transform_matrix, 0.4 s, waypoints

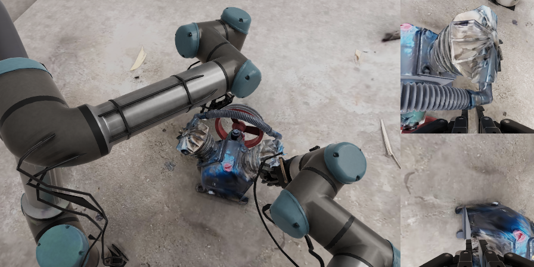R 439 -89 237, 12 38 -92, -26 90 34, 13. L 540 181 241, -28 9 -96, -28 94 18, 13. Camera 37 -134 1011, 46 31 -83, 55 -83 0
right matrix: -0.957 -0.262 0.121 0.439 -0.199 0.903 0.382 -0.089 -0.209 0.342 -0.916 0.237; gripper: 0.013
left matrix: -0.918 -0.280 -0.280 0.540 -0.317 0.944 0.095 0.181 0.238 0.175 -0.955 0.241; gripper: 0.013

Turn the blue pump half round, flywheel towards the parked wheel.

right matrix: -0.950 -0.294 0.107 0.441 -0.233 0.893 0.384 -0.083 -0.208 0.340 -0.917 0.236
left matrix: -0.908 -0.312 -0.279 0.532 -0.347 0.934 0.084 0.184 0.234 0.173 -0.957 0.243
